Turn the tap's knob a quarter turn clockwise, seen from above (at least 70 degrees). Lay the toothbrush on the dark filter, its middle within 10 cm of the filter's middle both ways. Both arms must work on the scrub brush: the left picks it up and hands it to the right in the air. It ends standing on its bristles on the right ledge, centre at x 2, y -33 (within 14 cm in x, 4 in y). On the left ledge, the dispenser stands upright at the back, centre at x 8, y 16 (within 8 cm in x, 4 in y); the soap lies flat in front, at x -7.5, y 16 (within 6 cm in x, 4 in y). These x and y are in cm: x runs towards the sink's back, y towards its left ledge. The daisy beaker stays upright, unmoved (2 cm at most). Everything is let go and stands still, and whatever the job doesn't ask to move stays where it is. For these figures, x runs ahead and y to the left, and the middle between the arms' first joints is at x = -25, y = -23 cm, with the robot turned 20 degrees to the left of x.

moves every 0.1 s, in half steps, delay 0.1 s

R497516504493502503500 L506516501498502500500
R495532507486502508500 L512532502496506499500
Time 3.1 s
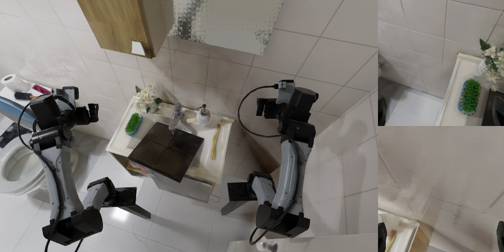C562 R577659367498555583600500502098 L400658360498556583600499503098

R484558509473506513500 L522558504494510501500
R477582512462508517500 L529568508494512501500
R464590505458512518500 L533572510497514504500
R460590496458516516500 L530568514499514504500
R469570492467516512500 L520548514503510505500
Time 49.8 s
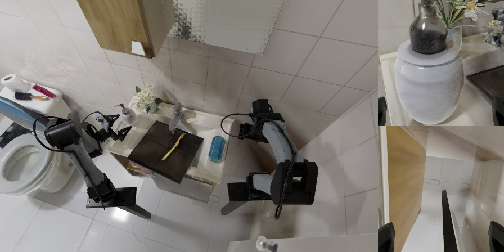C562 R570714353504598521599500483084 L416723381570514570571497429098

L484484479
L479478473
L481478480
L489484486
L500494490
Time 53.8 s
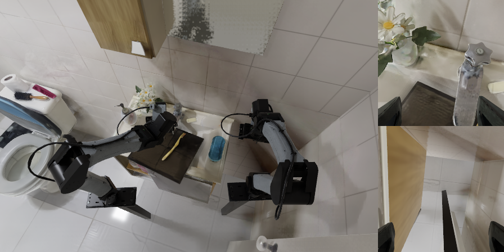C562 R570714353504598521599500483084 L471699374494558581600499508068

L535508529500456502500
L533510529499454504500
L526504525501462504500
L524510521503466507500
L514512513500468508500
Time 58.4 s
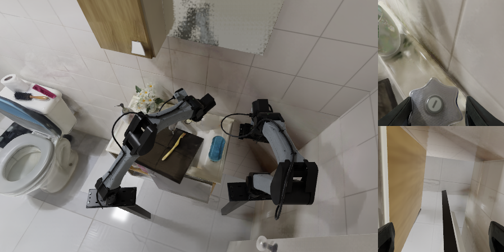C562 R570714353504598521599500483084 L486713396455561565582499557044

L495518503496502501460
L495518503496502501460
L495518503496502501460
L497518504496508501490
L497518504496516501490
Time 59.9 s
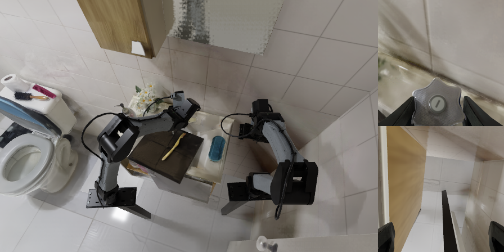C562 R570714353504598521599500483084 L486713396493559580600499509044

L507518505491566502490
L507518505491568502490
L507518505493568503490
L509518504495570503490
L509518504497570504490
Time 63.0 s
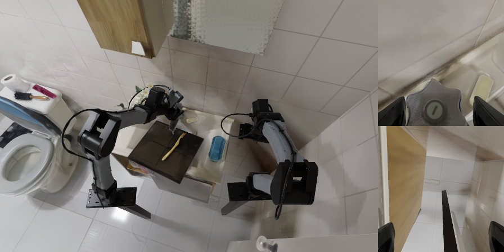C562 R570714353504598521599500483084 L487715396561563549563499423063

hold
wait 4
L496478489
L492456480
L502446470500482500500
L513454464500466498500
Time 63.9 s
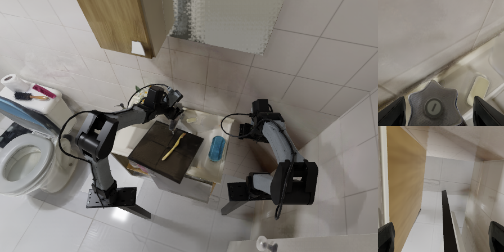C562 R570714353504598521599500483084 L487708395561561551565500424063

L526484460498454500505
L524520460492446500505
L514532472492438500506
L505526483496432499500
L503526486498430498500
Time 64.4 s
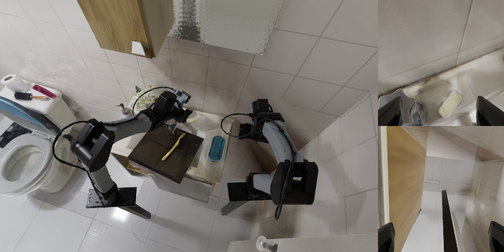C562 R570714353504598521599500483084 L497703386548559565581499441070

L503530486500428498500
L500546488500428498500
L498566489498428500500
L489588486498428502500
L485596483497428504500
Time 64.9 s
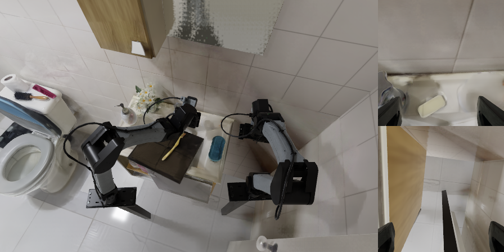C562 R570714353504598521599500483084 L504705382525556579596495473070

L480594486499432504500
L479586492501438504500
L472576497501446506500
L466566506500462510500
L463558511500474512500
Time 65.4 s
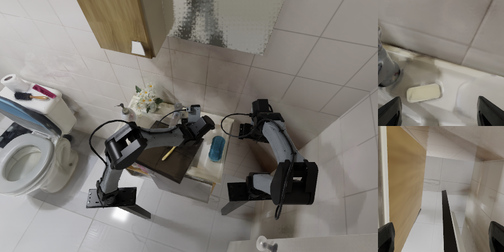C562 R570714353504598521599500483084 L507715380503556583599490503070

L465554514499482514500
L471552513499488514500
L473552515499490514500
L472552517499490514500
L476550518499492514500
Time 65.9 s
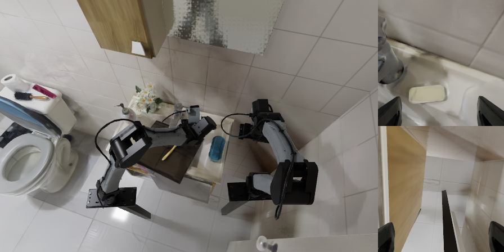C562 R570714353504598521599500483084 L505718382499556583599490508070

L479546516499492514500
L480542510500494512500
L480538506500494512500
L479538502499494514500
L477540502499494514500
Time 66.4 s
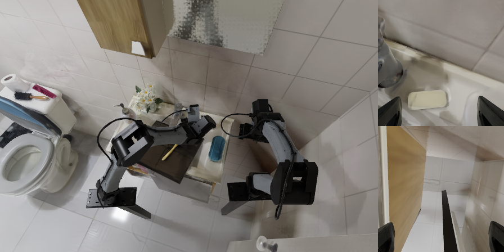C562 R570714353504598521599500483084 L505719384498556583599490509070

L477540502499494514500
L480536500498496512500
L484522501498496510500
L490510500
L492504498
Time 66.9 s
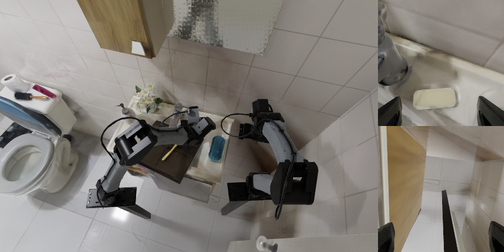C562 R570714353504598521599500483084 L503724384494555583599495511070

L496504497
L498504498
hold
hold
hold
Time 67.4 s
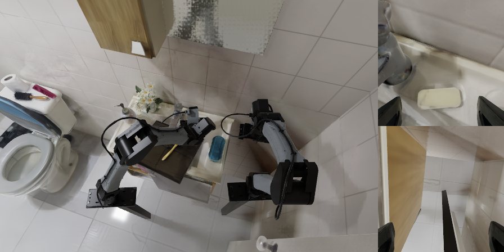C562 R570714353504598521599500483084 L502724384492556583599497512070

hold
hold
L504498501
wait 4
L498508510
L498516520
L497524526
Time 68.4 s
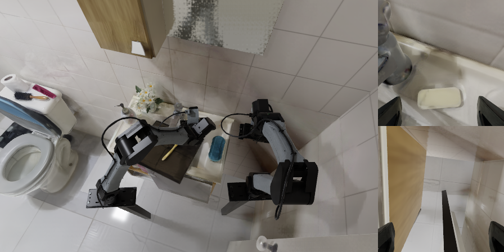C562 R570714353504598521599500483084 L502725385492556583599497512070

L499528528
L504526519501504496500
L510522512501506494500
L511518506501506494500
L509520504501506496500
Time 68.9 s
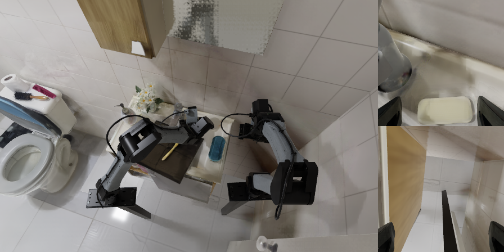C562 R570714353504598521599500483084 L501730388491555583599497513070

L504522501
L500526498
L498522498
L496516497
L497514495496504499495
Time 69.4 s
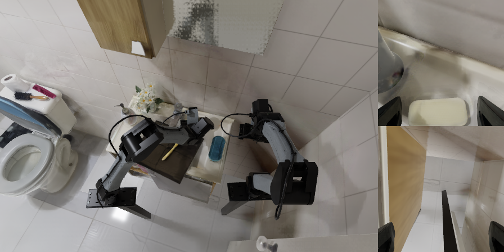C562 R570714353504598521599500483084 L502732389492554584599495512070

L495514495496504499495
L495514495496502501494
L495514495496502501494
L495512495496502501494
L497512495496502501494
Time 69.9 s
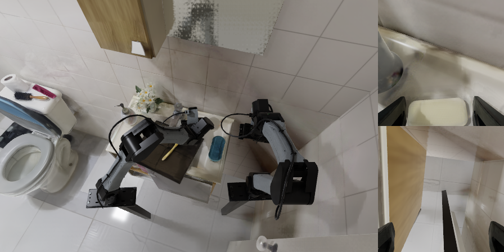C562 R570714353504598521599500483084 L502732389492554584599495512060

L497512495496502501494
L499512494496502501494
L499512494496502501494
L499512494496502501494
L499510494496502501494
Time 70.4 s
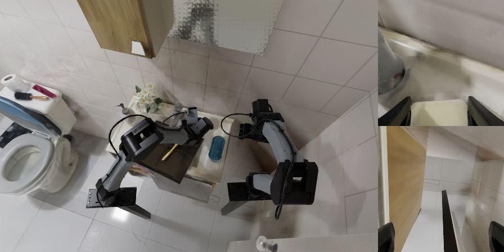C562 R570714353504598521599500483084 L502732389492553584599495512051

L499510494494502501494
L499512494494504501495
L501512494494504501495
L502496490494504501507
L503480486494502501500
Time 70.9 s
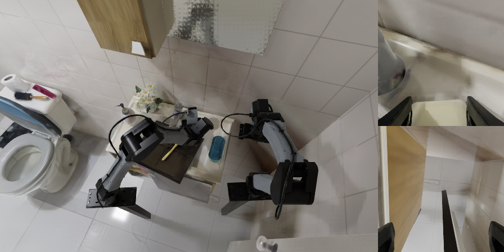C562 R570714353504598521599500483084 L502732389492553584599495512050

L505466485494502501500
L506452481
L507454487
L505454493
L511454498505500497500
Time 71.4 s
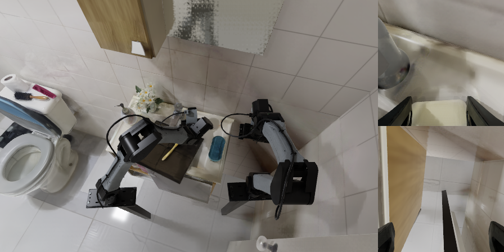C562 R570714353504598521599500483084 L501732387492558581599498511050

L512454500507498495500
L512454500507498495500
L512454500507498495500
L514454503507498493500
L513456509510498492500
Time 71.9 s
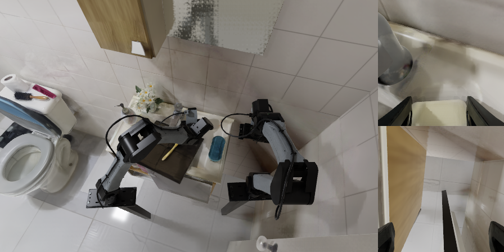C562 R570714353504598521599500483084 L501731386492559580599500510050

L510462512510498492500
L504476511507498495500
L500490508505498497500
L499498506
L499500506
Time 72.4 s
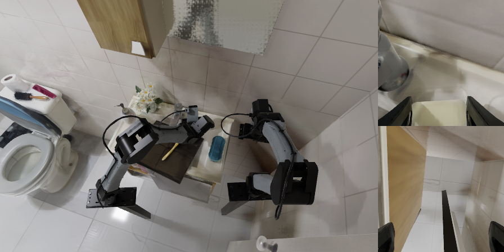C562 R570714353504598521599500483084 L502726387493557582599496510050

hold
hold
hold
L498504498
L498506498
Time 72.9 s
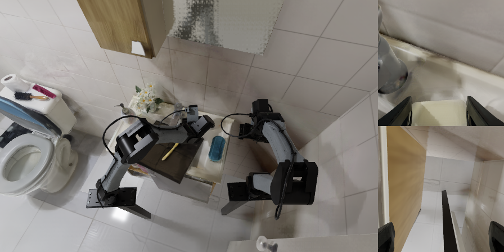C562 R570714353504598521599500483084 L503725387494556583599495511050

L498506498
L498506500
L498506498
L498506498
L498506498
L498506500
L498506500
L501490476
L505476454
L499464431498502502500
L492450415498504502500
L480444413498506500500
L456456424496510501500
L436474432491516502500
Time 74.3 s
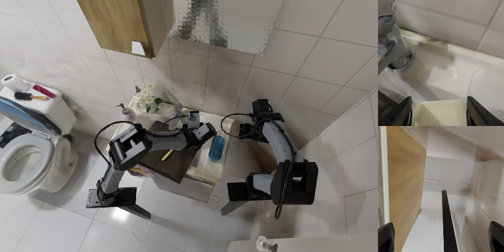C562 R570714353504598521599500483084 L503718372498556583600495505050

L430488442489520504500
L435492449487526502500
L442492454488530498500
L437494455488532498500
L461496470490526498500
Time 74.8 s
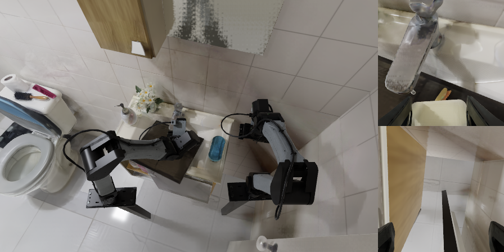C562 R570714353504598521599500483084 L485716361506561579600499494050

L459498478493526497500
L452504483493528497500
L429510478492530498500
L450502484494526499500
L461500492499526496500
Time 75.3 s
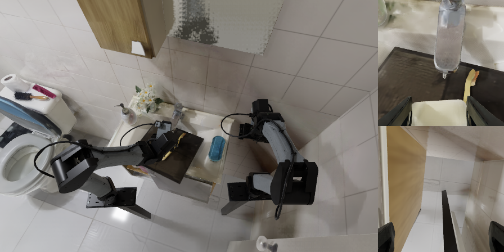C562 R570714353504598521599500483084 L470716357514565575599499483050

L457506500499526496500
L434516503498524498500
L453508501500522498500
L463504503503526496500
L458504504503528494500
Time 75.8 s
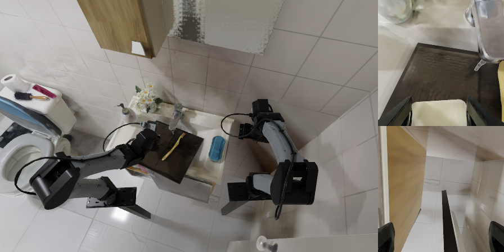C562 R570714353504598521599500483084 L457718358519565574597499477050

L442508507503528494500
L465502501503526494500
L473502501505530495500
L469502500505532495500
L459504502505528495500
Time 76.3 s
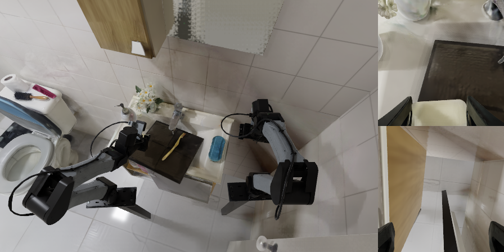C562 R570714353504598521599500483084 L442720361523565572596498472050

L456504504505530495500
L461502503507536495500
L471502503507534495500
L469504500507536495500
L467508500507538493500
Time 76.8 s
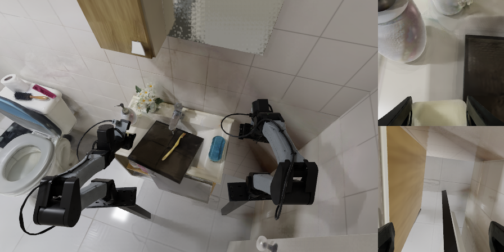C562 R570714353504598521599500483084 L427722363526565572595498467050

L465504501507534493500
L470510506511534494500
L477514514515536495500
L483516515515534495500
L495524515517528495500
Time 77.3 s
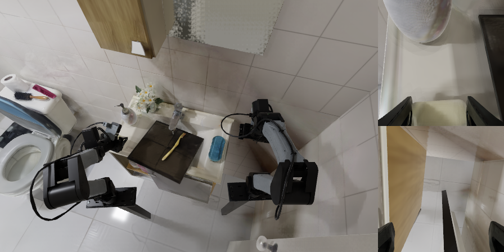C562 R570714353504598521599500483084 L414731361532568566592494461050

L513526519521526496500
L519526518519520496500
L516522513517514495500
L514502511517512495500
L514500503511510496500
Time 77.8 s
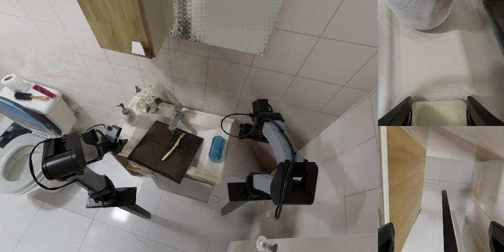C562 R570714353504598521599500483084 L414737364538563567588496453050

L511500498507506497518
L509502496505506497518
L507502495503504496512
L498506498
L499508496
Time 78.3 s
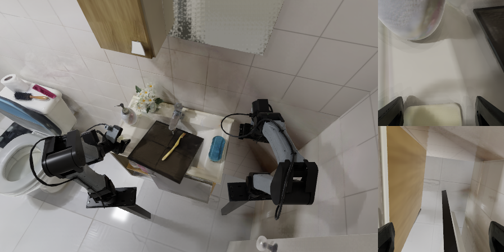C562 R570714353504598521599500483084 L416736364542560568587497450067

L497508493
L498496491
L496482489
L495462483
L498442479
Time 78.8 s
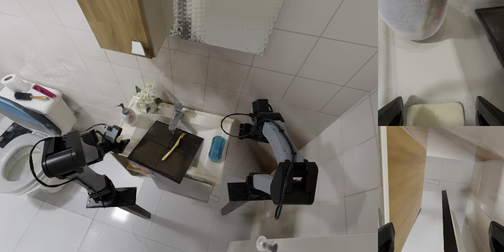C562 R570714353504598521599500483084 L414734364539561569588498452067

L503430474497504495500
L506428469495506495500
L508434459493508493500
L515436454492510490500
L521444455492512486500
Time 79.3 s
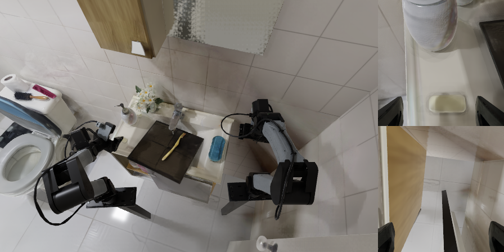C562 R570714353504598521599500483084 L410720360533561572590503456067

L526450462492512486500
L528466471495512485500
L530476481496512487500
L527480489500512488500
L523478496504510489500
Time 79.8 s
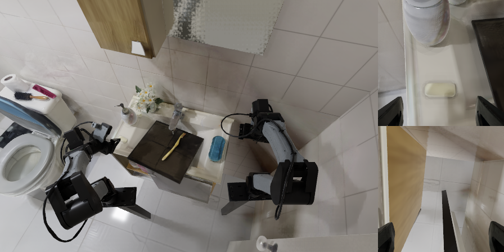C562 R570714353504598521599500483084 L410717355535564568589499455067

L522474500506510491500
L520472502508510491500
L518474503507508493500
L514482503505506495500
L510492500503504496500
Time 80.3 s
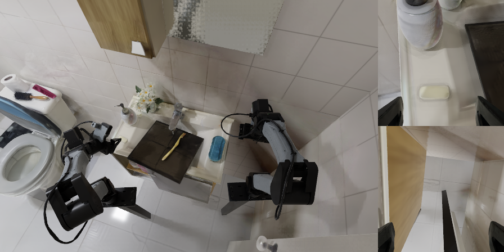C562 R570714353504598521599500483084 L412714356539561568588497452067

L504498499
hold
hold
hold
hold
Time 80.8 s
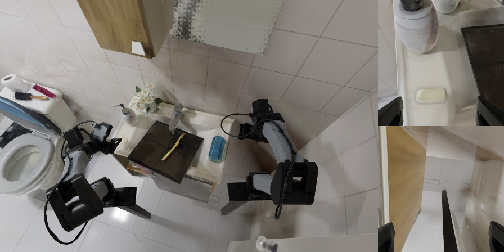C562 R570714353504598521599500483084 L413714355541561568587496451067

hold
hold
hold
hold
hold
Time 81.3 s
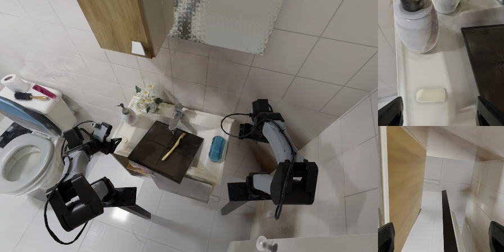C562 R570714353504598521599500483084 L413714355541561568587496451067

hold
hold
hold
hold
hold
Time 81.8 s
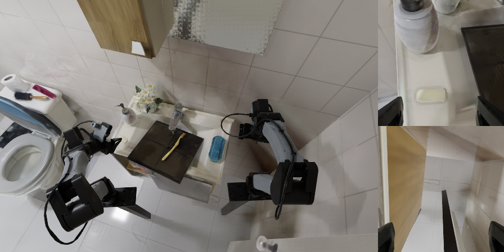C562 R570714353504598521599500483084 L413714355541561568587496451067

done
